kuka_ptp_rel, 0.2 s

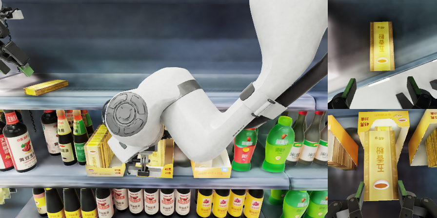R joints 4 15 51 -128 -92 126 -54, 474 62 207, 82 -7 -57, 8 100 -2, 56. L joints -24 -32 39 -136 5 138 32, 515 471 396, 50 -16 -85, -30 -95 0, 86. Camera -74 27 520, 93 1 -37, 1 -100 0

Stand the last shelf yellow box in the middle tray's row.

R: PTP_REL {A1 -0.09, A2 0.18, A3 0.18, A4 0.05, A5 -0.02, A6 -0.18, A7 0.13}
R: GRIP(43.3)
L: GRIP(85.5)
